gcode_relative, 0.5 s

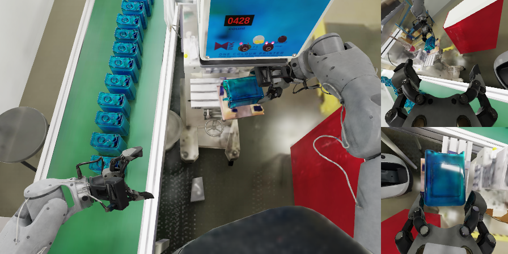R 566 -296 157, 18 65 -74, 98 -14 12, 102. L 362 105 248, 8 -97 -21, -82 5 -56, 120. Camera 200 38 920, 35 -10 -93, -28 -96 0

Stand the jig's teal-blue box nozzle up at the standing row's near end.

T1 G91 G1 X-37.0 Y14.8 Z37.9 A7.9 B-8.9 C2.9 S80.1
T2 G91 G1 X-0.3 Y-0.1 Z-0.4 A0.0 B0.0 C0.0 S120.5
